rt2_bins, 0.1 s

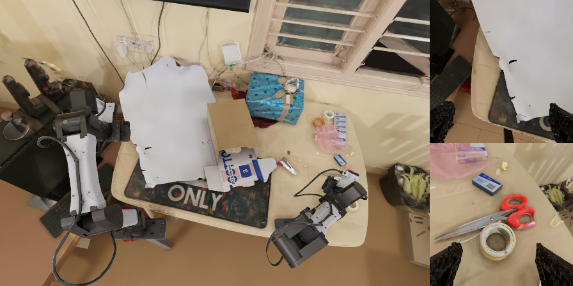R 171 -521 65, 64 -53 -56, -57 -81 13, 75. L 274 379 299, 45 0 -89, 2 -100 1, 94. Camera -152 44 977, 50 -2 -87, -1 -100 2

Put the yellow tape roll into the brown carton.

0 129 128 124 134 132 129 53 128 128 128 128 128 128 0
